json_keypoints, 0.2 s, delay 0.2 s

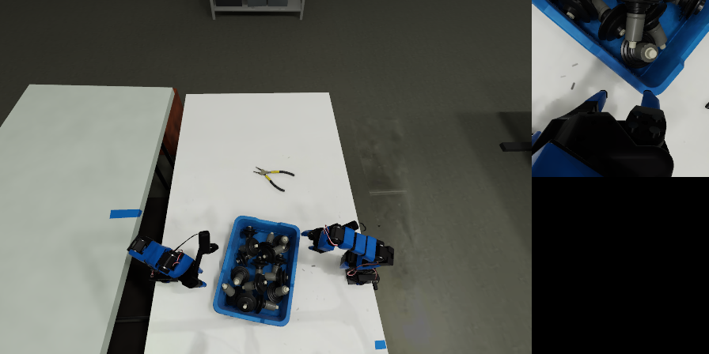R 57 -142 128, 8 31 -95, 85 48 23, 39. L -58 182 129, -18 -42 -89, -84 -40 36, 40. Camera -183 9 954, 50 -2 -86, 1 -100 2
{"right": {"points": [47.8, -179.4, 241.9, 32.2, -156.5, 121.4, 82.6, -127.9, 135.0]}, "left": {"points": [-36.4, 232.8, 235.8, -83.0, 170.2, 139.9, -32.6, 194.1, 118.5]}}

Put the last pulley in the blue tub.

{"done": true}
